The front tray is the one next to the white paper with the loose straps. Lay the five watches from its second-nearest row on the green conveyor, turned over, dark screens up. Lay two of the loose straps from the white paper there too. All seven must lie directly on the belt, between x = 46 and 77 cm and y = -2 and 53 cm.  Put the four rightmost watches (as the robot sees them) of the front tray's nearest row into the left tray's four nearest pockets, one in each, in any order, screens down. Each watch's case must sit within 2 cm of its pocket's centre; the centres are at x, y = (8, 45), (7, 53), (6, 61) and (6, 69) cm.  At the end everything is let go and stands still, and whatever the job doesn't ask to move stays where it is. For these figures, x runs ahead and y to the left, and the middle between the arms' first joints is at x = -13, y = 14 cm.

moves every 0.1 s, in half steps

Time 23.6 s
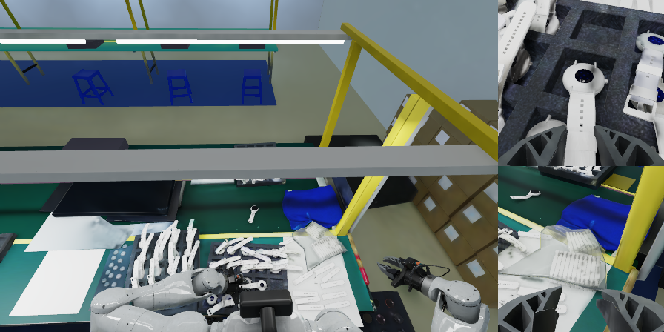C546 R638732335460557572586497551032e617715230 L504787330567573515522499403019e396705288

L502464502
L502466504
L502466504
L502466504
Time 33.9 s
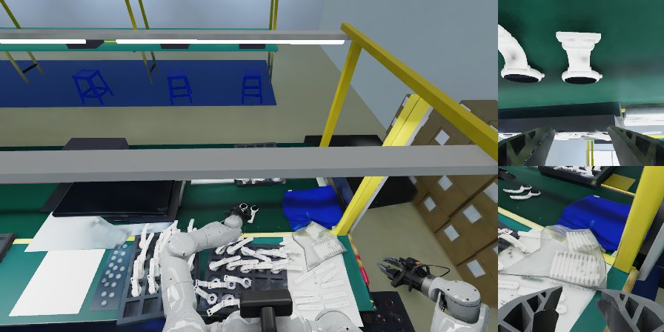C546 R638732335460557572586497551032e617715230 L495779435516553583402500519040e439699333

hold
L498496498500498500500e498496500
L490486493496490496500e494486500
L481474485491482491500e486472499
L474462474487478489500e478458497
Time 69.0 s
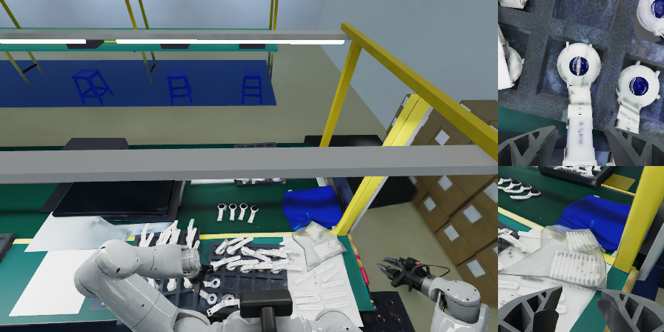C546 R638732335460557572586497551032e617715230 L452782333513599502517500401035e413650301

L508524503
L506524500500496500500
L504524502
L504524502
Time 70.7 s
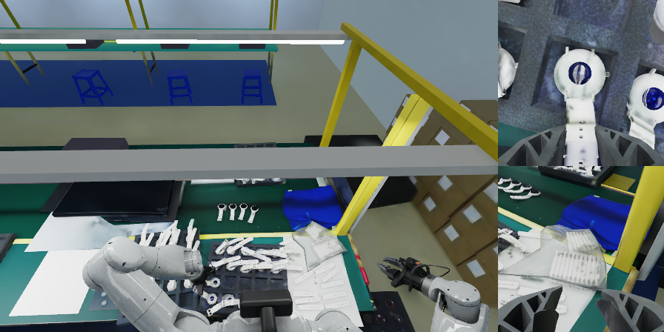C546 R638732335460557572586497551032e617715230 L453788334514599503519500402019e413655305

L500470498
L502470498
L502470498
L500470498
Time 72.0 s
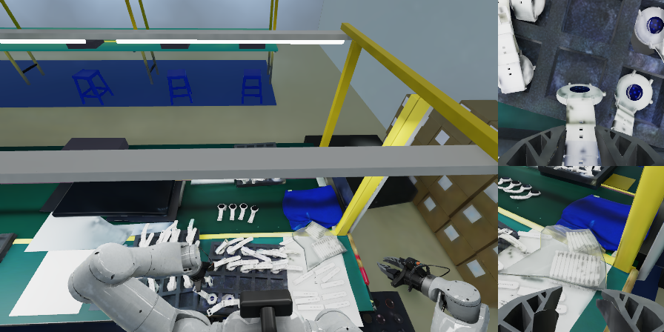C546 R638732335460557572586497551032e617715230 L453775334514599503519500402019e414645297

hold
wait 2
L498470530503508510490e524478504
L501408582510518527490e566438504
L511386601516520531490e578430497
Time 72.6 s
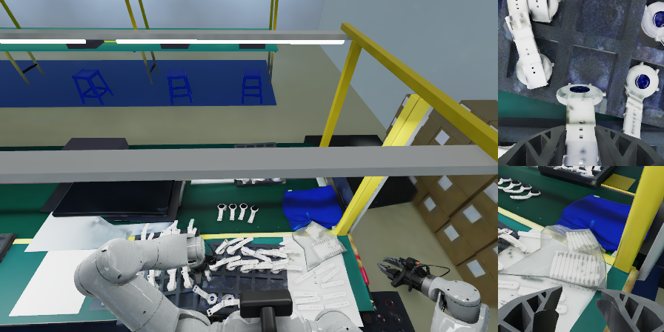C546 R638732335460557572586497551032e617715230 L453765341502600504512504401019e420640297

L514430565513514517490e544462495
L507482518504504502490
L500498504
L500498504
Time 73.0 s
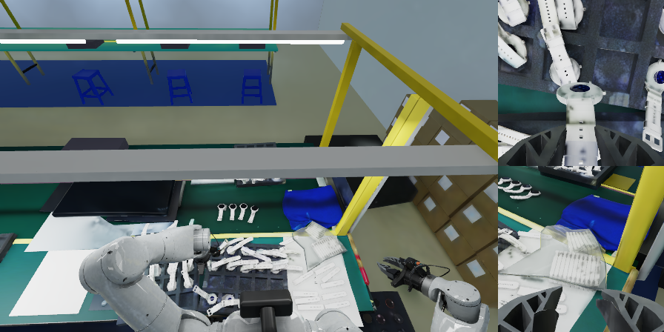C546 R638732335460557572586497551032e617715230 L454760346498600507508508401019e425636297

hold
hold
hold
L495502508502502502490e500502504
L486504527506504504490e503504510
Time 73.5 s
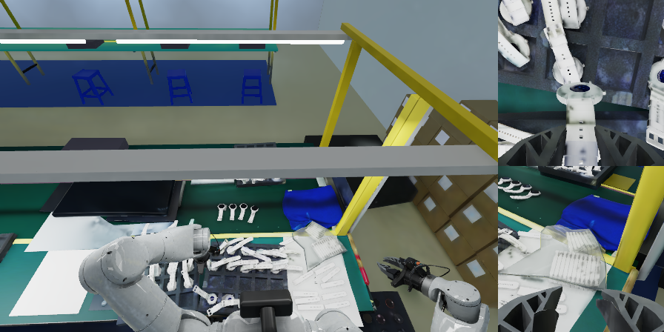C546 R638732335460557572586497551032e617715230 L453760348498600509507509401019e425636298

L474506556511508509490e507510522
L462508586517512515490e512514533
L453510607521514519490e515522545
L447510627523518522490e517528551
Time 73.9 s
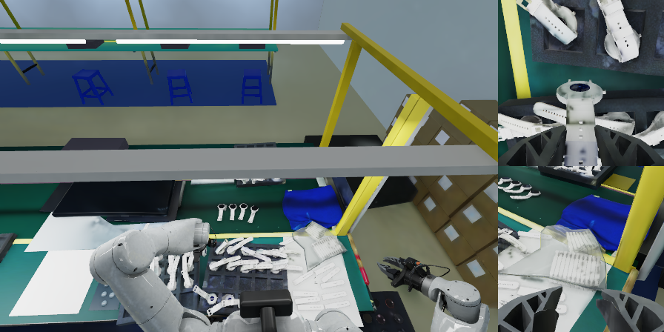C546 R638732335460557572586497551032e617715230 L445761366488597522496522402019e427640304

L442508642526524526490e518536557
L441508656528528530490e522544562
L447508661528530532490e524552566
L455506665530534532490e526560566
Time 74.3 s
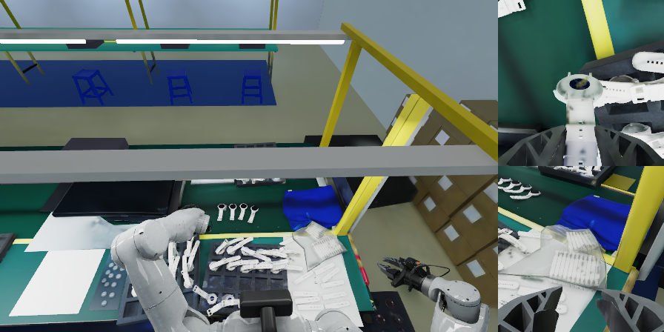C546 R638732335460557572586497551032e617715230 L433761398475585546469538413019e431649316

L465506662528536534490e528568564
L476506655526538538490e528576560
L492510646526542538490e530584556
L507514633524542536490e531588550
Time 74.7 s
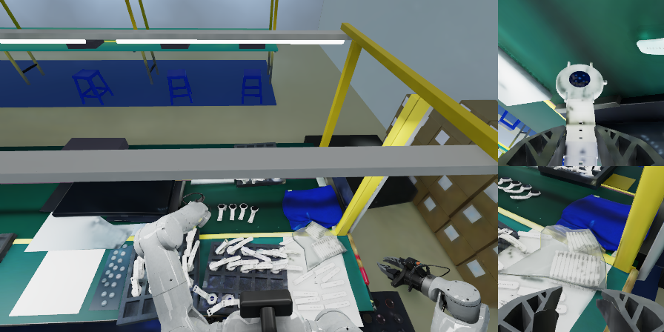C546 R638732335460557572586497551032e617715230 L428761427471569566439540431019e435661326

L518520617520542537490e529592542
L529524602518540537490e530594536
L536532585514538533490e530594528
L541536569512538531490e529590520
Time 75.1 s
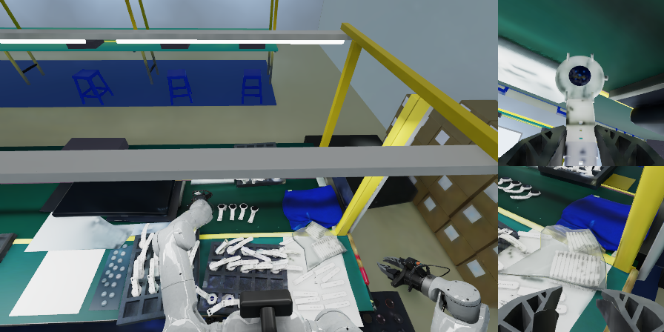C546 R638732335460557572586497551032e617715230 L433765450478550584411525462019e442681334

L541536553510534531490e527586512
L540538539508530529490e526578506
L540538529506528524490e522572501
L535536518505522520490e518560499
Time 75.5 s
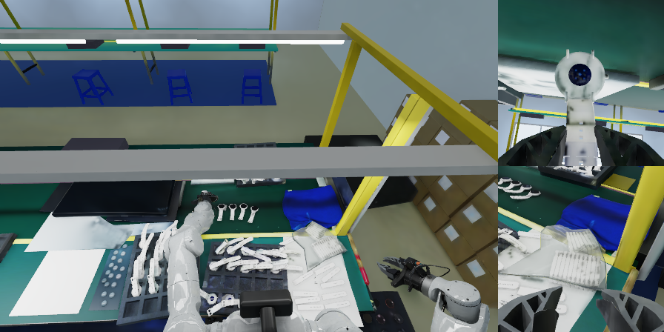C546 R638732335460557572586497551032e617715230 L441771458488542590402507483019e446695335

L527532510503516516490e516548497
L524524506501512512490e512534497
L514514503500508506490e506520498
L510506501e504508498
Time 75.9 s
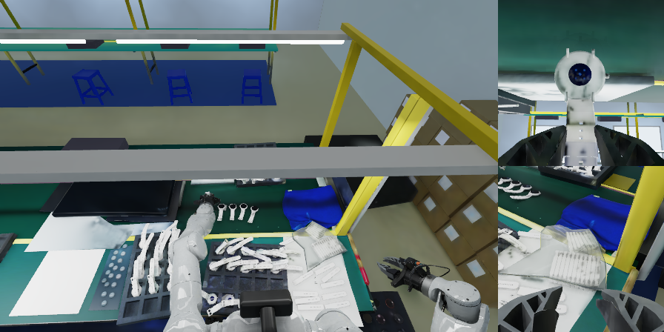C546 R638732335460557572586497551032e617715230 L443775459491541591400500490019e448702335

L506502500
L506502500
L506502500
L506504498
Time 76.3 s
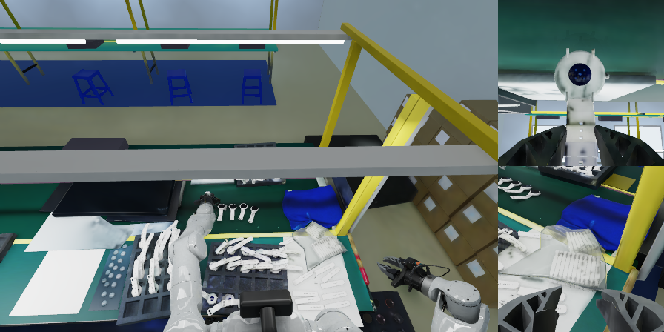C546 R638732335460557572586497551032e617715230 L444775459491541591400500491019e448702335

L504502498
hold
hold
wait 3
L500512500
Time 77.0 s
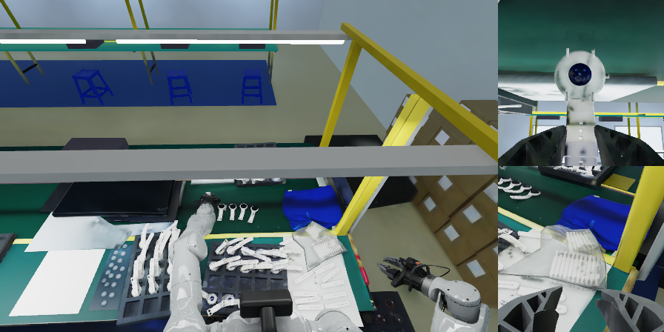C546 R638732335460557572586497551032e617715230 L444775459492541591400500491019e449702335

L500524498
L501530488
L501526482
L500518476
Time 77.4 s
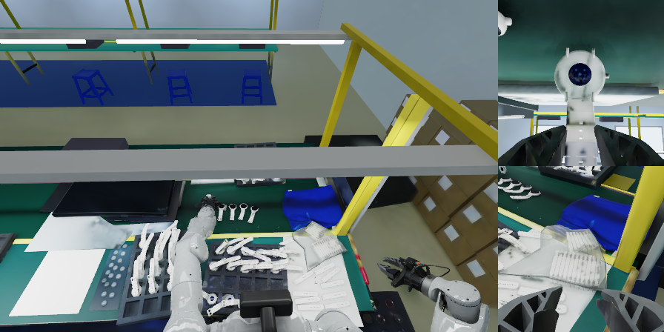C546 R638732335460557572586497551032e617715230 L445780457492540591400501491019e449704334

L498510472
L498506472
L500508470
L498510470
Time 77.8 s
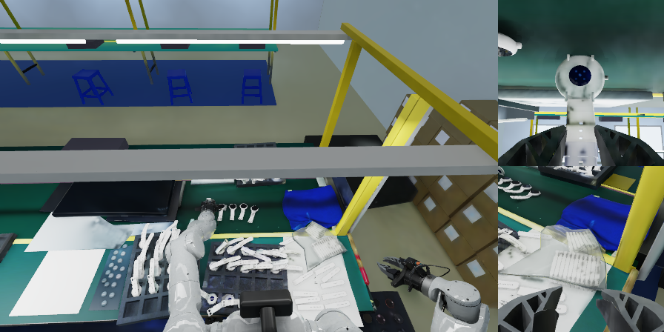C546 R638732335460557572586497551032e617715230 L445781452492540591400501491019e446700335

L500512470
L500512470
L500510468
L498512472492500501490
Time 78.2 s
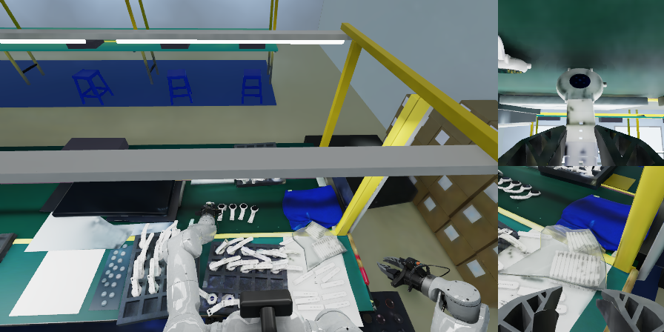C546 R638732335460557572586497551032e617715230 L446783446492540591400501491019e444696335

L498514476486500499490
L497506488490500499490
L497506490490500499490
L499512486488500499490
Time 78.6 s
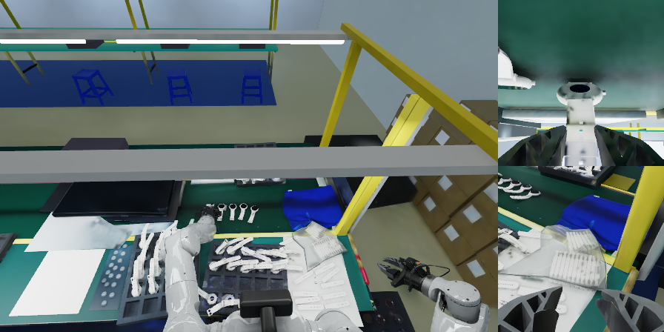C546 R638732335460557572586497551032e617715230 L446785442492549587400500491019e443693335

L497510488490498499490
L497510488494498500490
L497514484
L499518482496500500490
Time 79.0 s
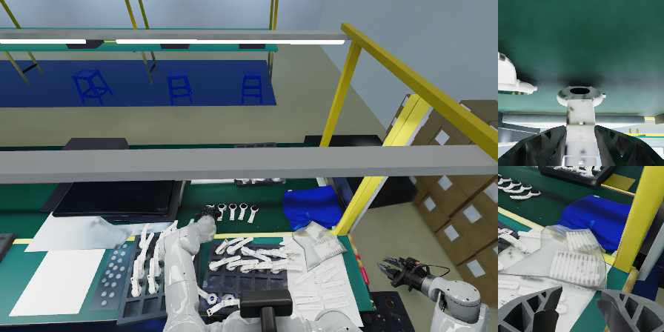C546 R638732335460557572586497551032e617715230 L446786441492551586400500491019e443691335

L499516486
L497514490496500500522
L497512492496500500522
L496510494496500500518
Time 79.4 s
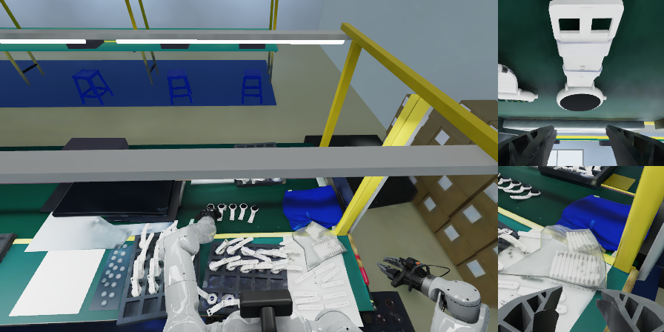C546 R638732335460557572586497551032e617715230 L447787439492552585400500491038e443691335

L496506496
L496502498
hold
hold
L500490496
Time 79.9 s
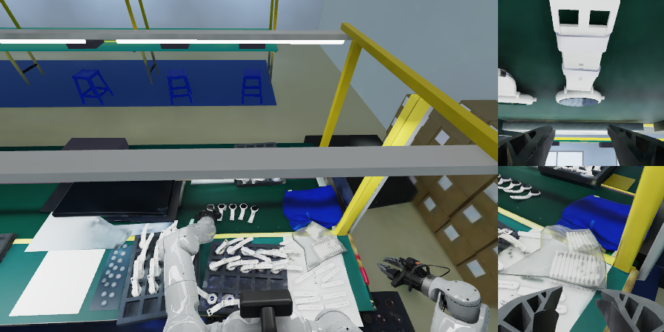C546 R638732335460557572586497551032e617715230 L446788439492553584400500491040e442691334

L500478494
L500478498
L500476498
L500474494
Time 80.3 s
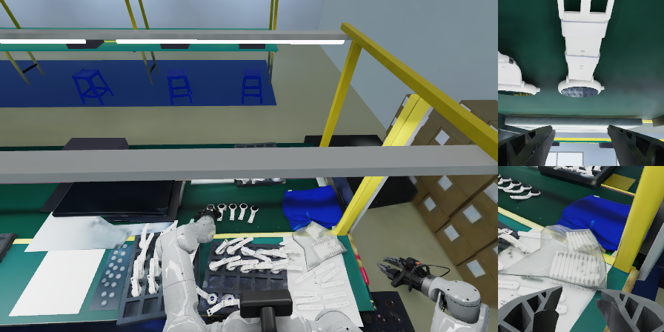C546 R638732335460557572586497551032e617715230 L446785438493553584400500491040e441687334

L498478498
L498490500
hold
hold
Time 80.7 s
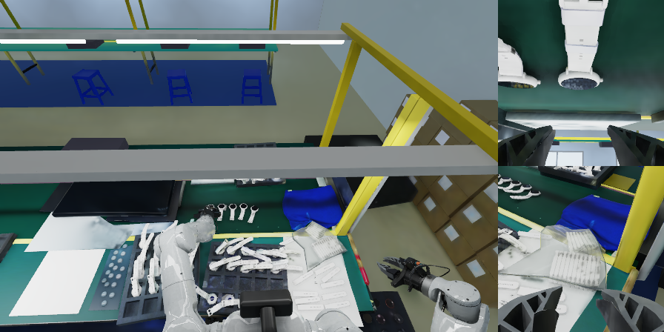C546 R638732335460557572586497551032e617715230 L446782437493553584400500491040e441685334

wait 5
L500498498500498498500e500498500
L501496492501490492500e496492498
L501492482497482484500e492484495
L510488473494474474500e486474493
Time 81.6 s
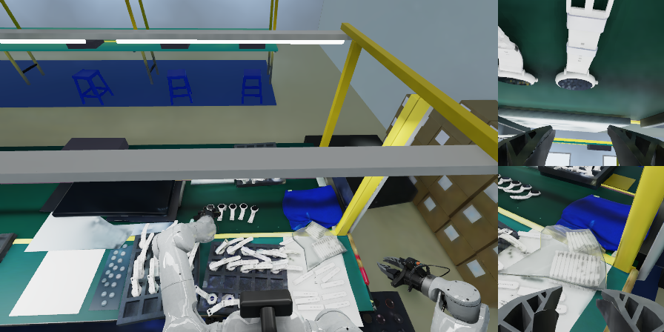C546 R638732335460557572586497551032e617715230 L445781435488555583402508481040e439682333

L517482463492468467500e483466491
L525482450490464463500e481460487
L536482434487462459500e477456484
L551482421483462457500e475454480
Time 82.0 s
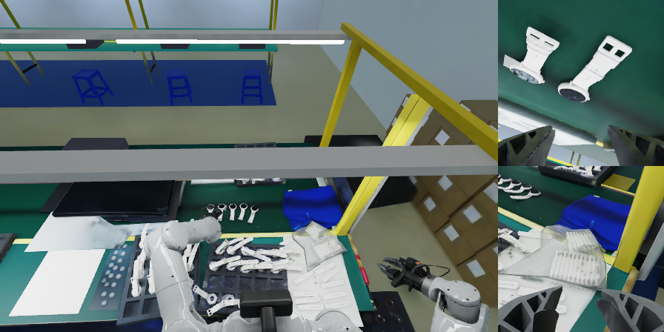C546 R638732335460557572586497551032e617715230 L449779423482566573416529454040e435675331

L564478408479462458500e475454478
L577476395475466458500e476454474
L588472388473470460500e474454472
L590468382470474464500e476458472
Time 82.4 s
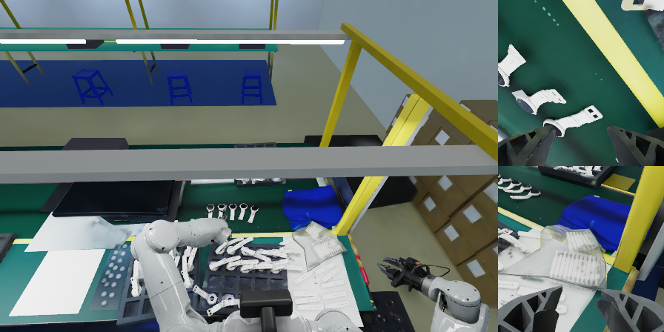C546 R638732335460557572586497551032e617715230 L463775400487583554442538428040e430666326

L590464380470480468500e478460472
L584462383472486472500e480464473
L573464393474490476500e482470475
L558466408479494483500e485478479
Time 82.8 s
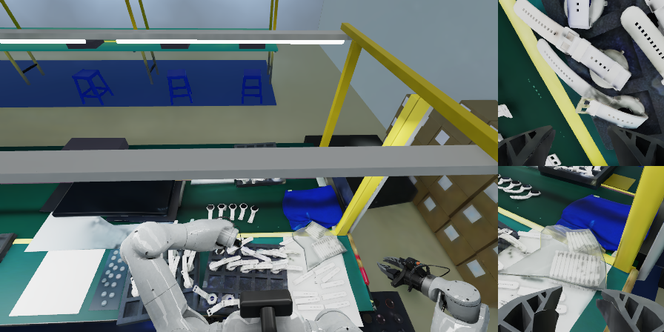C546 R638732335460557572586497551032e617715230 L477770379497593536456531416040e426660321

L543472431485496489500e489484483
L527484458490498493500e495490492
L513492483e498496496
L506496496
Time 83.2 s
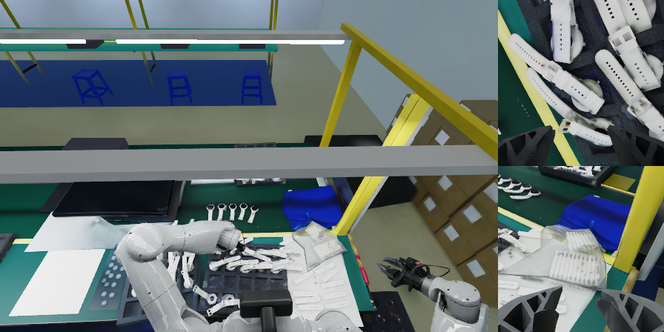C546 R638732335460557572586497551032e617715230 L482766369501596529459527413040e425658319

L504498500
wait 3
L517508485496500494500e498508504
L551530449489498483500e495528512
L591554398478494470500e493554522
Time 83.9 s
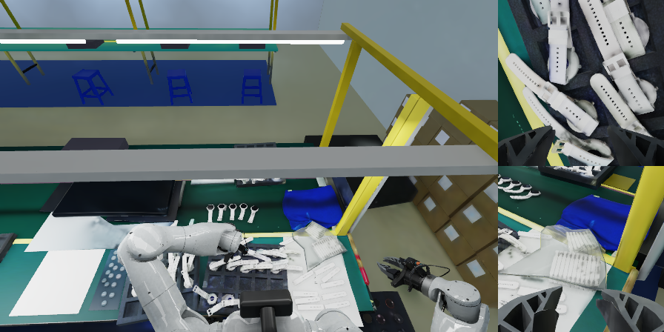C546 R638732335460557572586497551032e617715230 L489770363509596525463526411040e424662320

L616562353468490464500e490576525
L620554332462486463500e488590525
L610536325460484467500e489594519
L587518341464484474500e489586509
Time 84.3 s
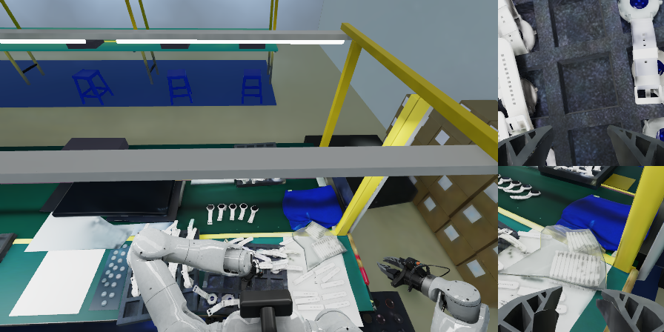C546 R638732335460557572586497551032e617715230 L511779332530595503479510403040e422677324

L563506372469488480500e490570503
L536500418481494489500e494546500
L514498465492498495500e498520500
L505500490
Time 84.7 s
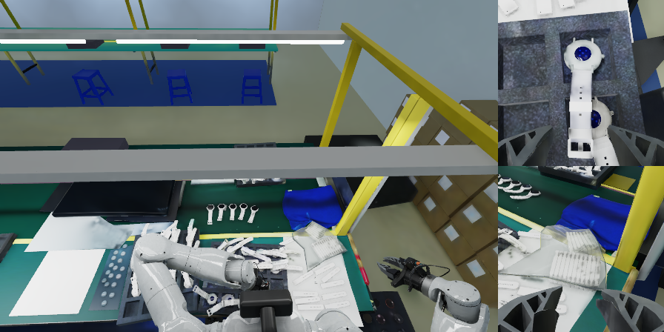C546 R638732335460557572586497551032e617715230 L517779318537593494484500401040e421686325

hold
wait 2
L504508498500500500495
L506516498500500500495
L508522499
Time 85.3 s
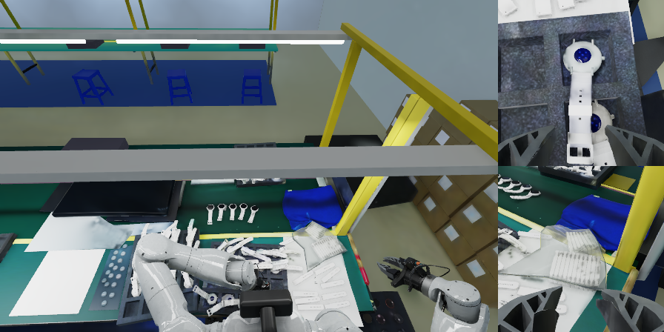C546 R638732335460557572586497551032e617715230 L519781318537593494484500401036e423687325

L506526500e523494514
L506526500e525490516
L502524502502502502500
L504524500
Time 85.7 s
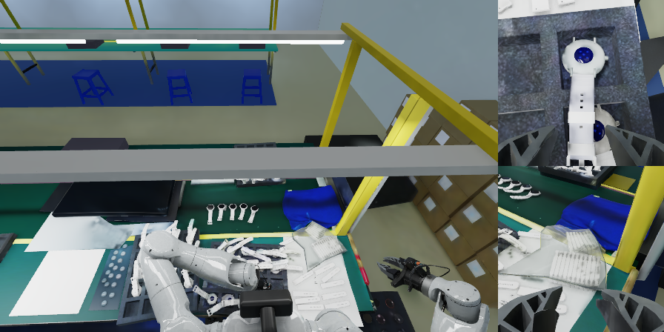C546 R638732335460557572586497551032e617715230 L520785318537593494483500401036e426687328

L506524498
L506522498
L504518498
L502514500e514496507
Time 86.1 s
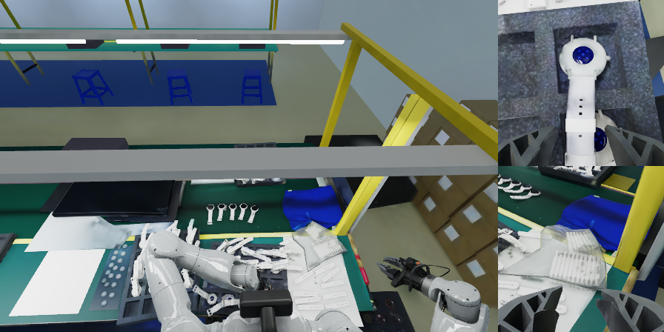C546 R638732335460557572586497551032e617715230 L522789317537593494483500401036e428689329

L502510500e514492507
L498506504500502502465
L498504502500500500465
L498502504500500500478
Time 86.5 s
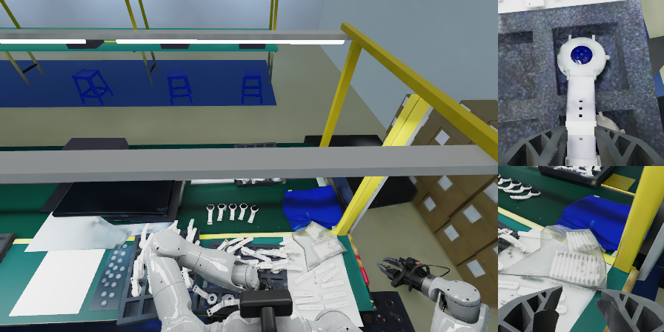C546 R638732335460557572586497551032e617715230 L522789317537593493483500402019e430688330

L498502502500500500482
L498502502500500502482
L498502502502500502482
L498490502
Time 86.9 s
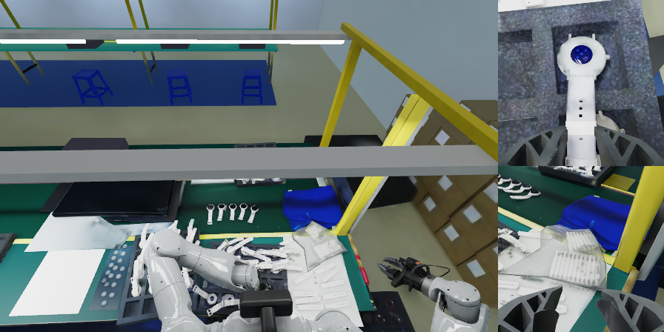C546 R638732335460557572586497551032e617715230 L522789317536593494483500402019e430688330

L500478500
L502468500
L502468500
L502468500
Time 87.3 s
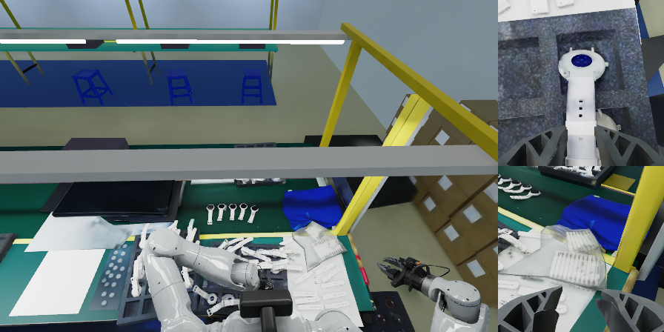C546 R638732335460557572586497551032e617715230 L521784318536593494483500402019e429684329

L502468498
L504468498
L502468498e502464496
L502480498e504470498
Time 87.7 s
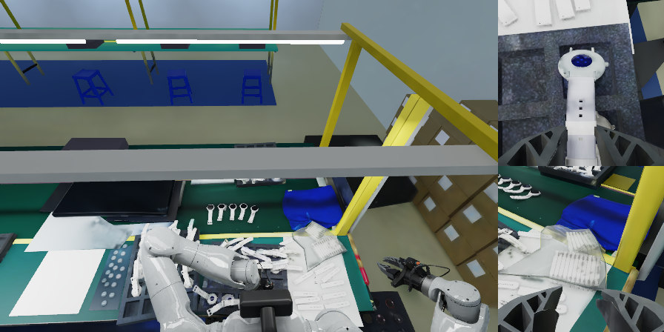C546 R638732335460557572586497551032e617715230 L522779318537593494483500401019e428680328

L500492500
hold
L500500496
L500500496
L500500496
L500500496
hold
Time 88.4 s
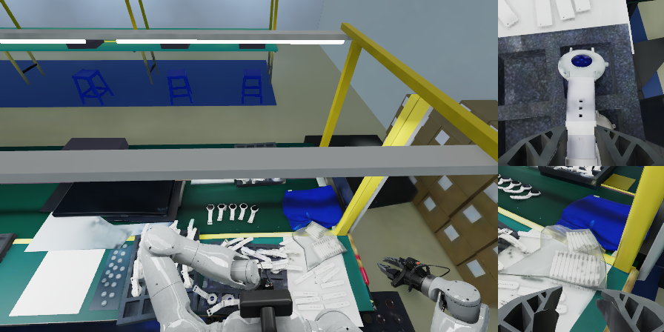C546 R638732335460557572586497551032e617715230 L522778318536593494483500402019e428679328

hold
L506498500496498496490e494504498
L518490507493494487490e482516493
L531480522487486477490e465532484
